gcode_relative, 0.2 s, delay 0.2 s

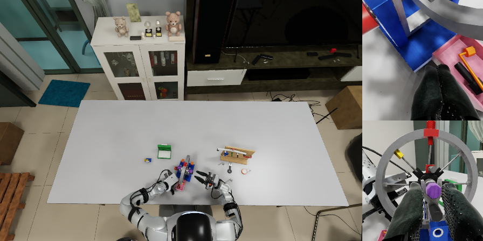R 266 -54 134, 41 87 27, 91 -40 -7, 19. L 261 61 14, 43 -62 -66, -84 -55 -3, 0. Camera 28 42 1169, 49 -1 -87, -1 -100 0

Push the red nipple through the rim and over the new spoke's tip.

T1 G91 G1 X0.0 Y0.0 Z0.0 A0.0 B0.0 C0.0 S18.7
